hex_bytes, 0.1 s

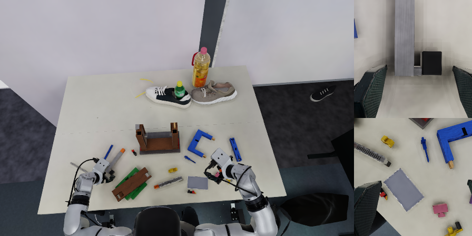R 149 839 225, -50 77 39, 68 7 73, 82. L -330 1022 239, 28 87 41, 85 -2 -52, 64. Camera 1035, 0 88 47, 100 -1 0

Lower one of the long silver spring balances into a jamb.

800800800800800800000800800800800800800455
